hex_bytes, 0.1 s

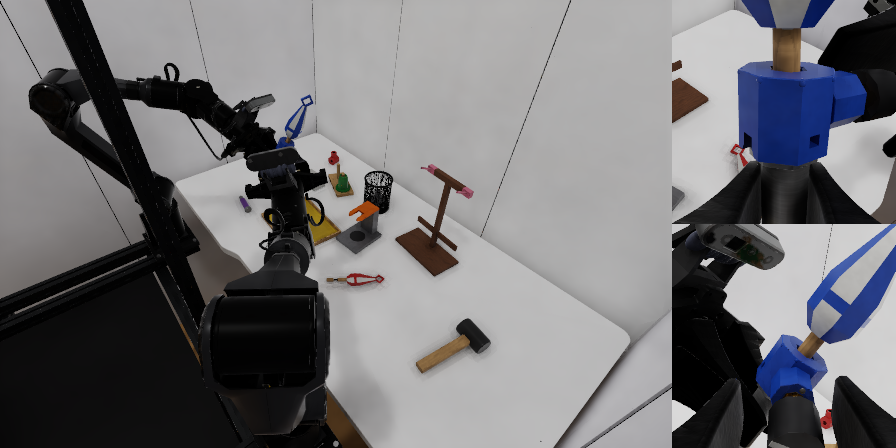R -97 358 588, -15 -11 98, 98 -16 14, 40. L -117 392 636, 79 41 -46, -41 -20 -89, 18. Camera 696, 0 67 75, 100 0 0

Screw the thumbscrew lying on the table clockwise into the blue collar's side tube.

7F58027FE7EB80E59198A7FA81D8027EF7FF817FFF
